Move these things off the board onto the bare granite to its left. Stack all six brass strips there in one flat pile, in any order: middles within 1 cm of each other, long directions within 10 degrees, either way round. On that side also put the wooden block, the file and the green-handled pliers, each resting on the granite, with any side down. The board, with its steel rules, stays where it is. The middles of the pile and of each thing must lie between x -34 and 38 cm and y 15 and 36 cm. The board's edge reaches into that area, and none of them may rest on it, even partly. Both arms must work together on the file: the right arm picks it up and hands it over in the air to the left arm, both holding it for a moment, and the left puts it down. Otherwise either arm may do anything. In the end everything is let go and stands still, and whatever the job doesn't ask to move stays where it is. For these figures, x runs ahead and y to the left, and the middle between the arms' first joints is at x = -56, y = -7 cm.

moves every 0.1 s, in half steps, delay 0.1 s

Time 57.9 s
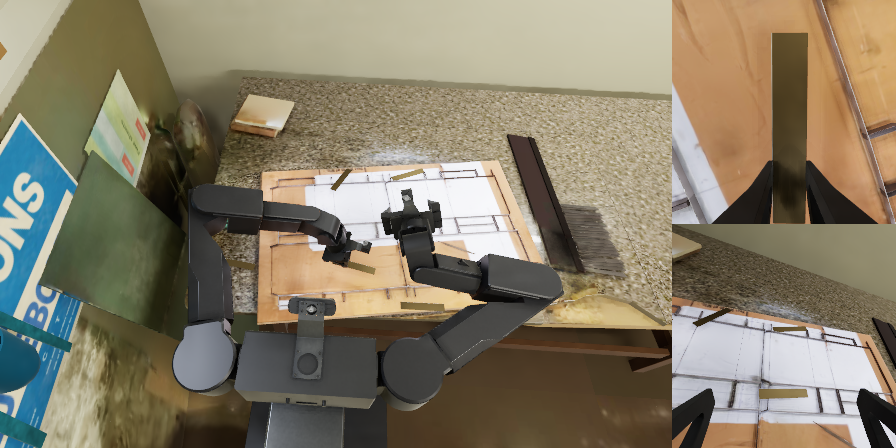C556 R551700401508538592596472503100e616689338 L512756387532594490471500404022e424680389

hold
L474492504
L448484506
L427482512500496500490
L425486510
L428492504500498500490
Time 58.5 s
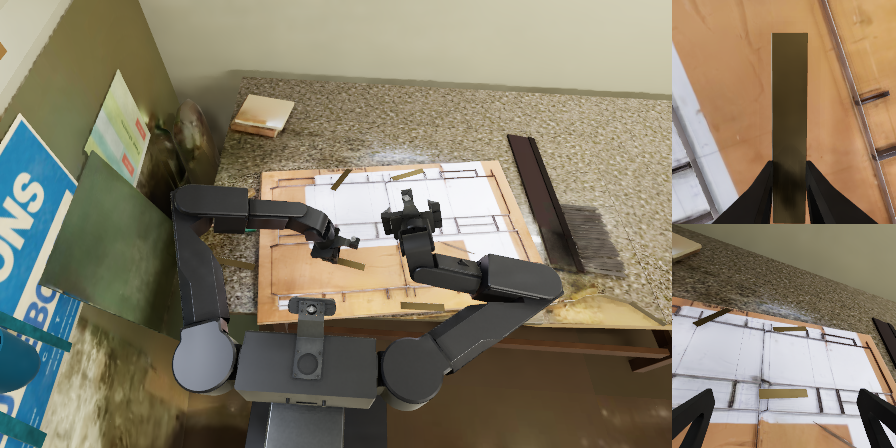C556 R551700401508538592596472503100e616689338 L500753389533594490472500404022e414678386

L428498506
L422502508
L423504510502496502490
L446504506
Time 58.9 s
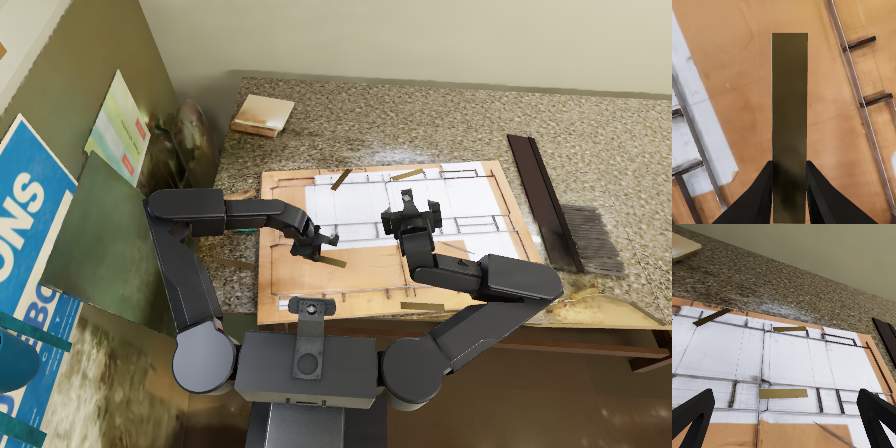C556 R551700401508538592596472503100e616689338 L486752391533594491473500404022e401677382

L446504504
L438504505500500500490
L421504510e433512463
L441506511
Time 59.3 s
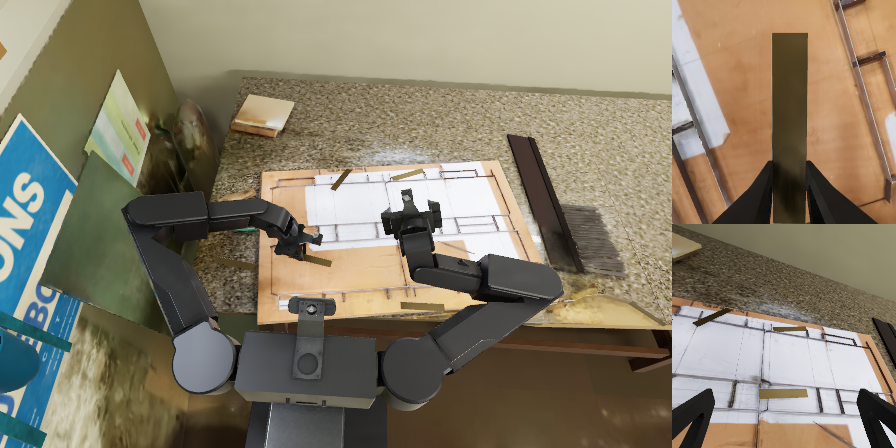C556 R551700401508538592596472503100e616689338 L472751392534594492475501403022e390677376

L448508508
L442506507500500502490
L423506514500494500490
L441506513500492500490
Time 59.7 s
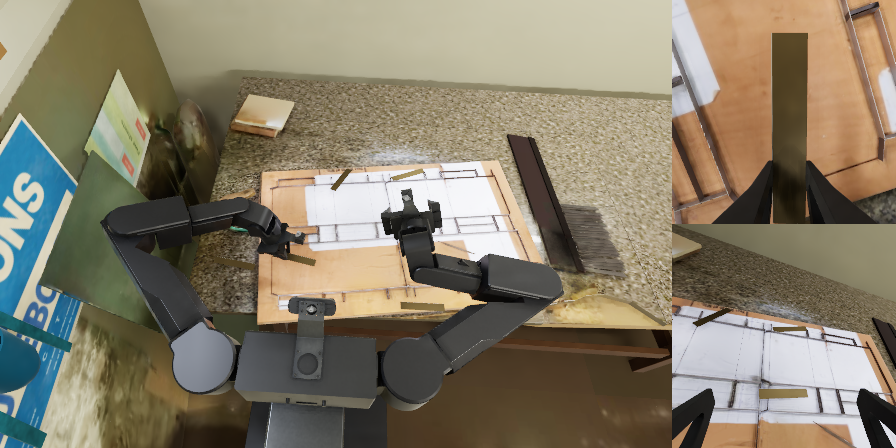C556 R551700401508538592596472503100e616689338 L461751392534594491474501403022e381678370

L445506514500494502490
L437506517
L418506524502492502490
L436504525502488502490
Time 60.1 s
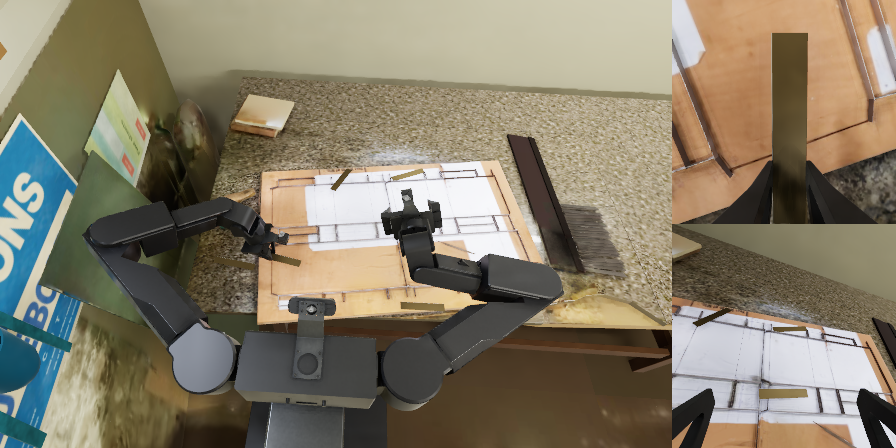C556 R551700401508538592596472503100e616689338 L449752393534594492475501403022e374679363

L439506521500490502490
L435506517
L416508525502492502490
L436506523502490500490
